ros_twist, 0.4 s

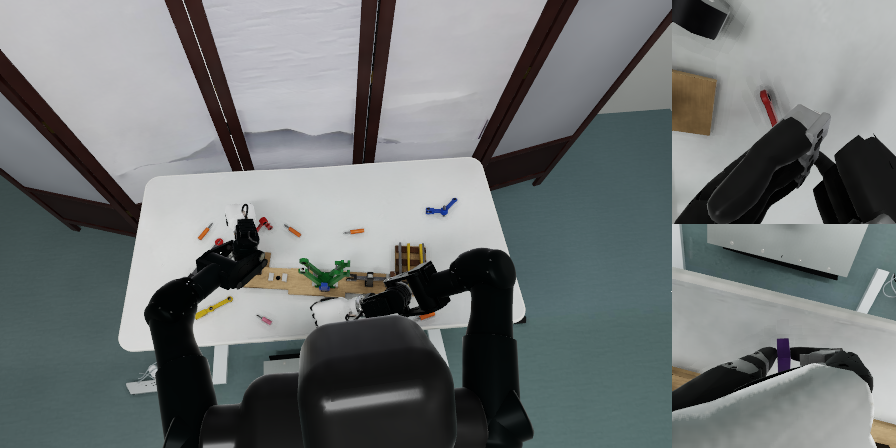R 267 17 48, 10 3 -99, -25 97 0, 9, tips -18 145 183, -14 175 188, -25 143 149, -46 148 144, -68 151 138. L 578 234 66, 17 -25 -95, 97 20 12, 17, tips 44 121 189, 45 180 195, 49 130 149, 69 135 140, 89 138 130. Camera -7 12 1143, 47 -3 -88, -7 -100 0

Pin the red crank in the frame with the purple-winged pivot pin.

right_twist: {linear: {x: 0.000, y: 0.000, z: 0.000}, angular: {x: 0.00, y: 0.00, z: 0.00}}
right_gripper: {position: 0.000}
right_thumb: {thumb_x: 0.000, thumb_y: 0.000, thumb_z: 0.000}
right_index: {index_x: 0.000, index_y: 0.000, index_z: 0.000}
right_middle: {middle_x: 0.000, middle_y: 0.000, middle_z: 0.000}
right_ring: {ring_x: 0.000, ring_y: 0.000, ring_z: 0.000}
right_little: {little_x: 0.000, little_y: 0.000, little_z: 0.000}
left_twist: {linear: {x: -0.013, y: 0.009, z: -0.020}, angular: {x: -0.37, y: 0.05, z: 0.40}}
left_gripper: {position: 0.016}
left_thumb: {thumb_x: 0.000, thumb_y: 0.000, thumb_z: 0.000}
left_index: {index_x: 0.000, index_y: 0.000, index_z: 0.000}
left_middle: {middle_x: 0.000, middle_y: 0.000, middle_z: 0.000}
left_ring: {ring_x: 0.000, ring_y: 0.000, ring_z: 0.000}
left_little: {little_x: 0.000, little_y: 0.000, little_z: 0.000}
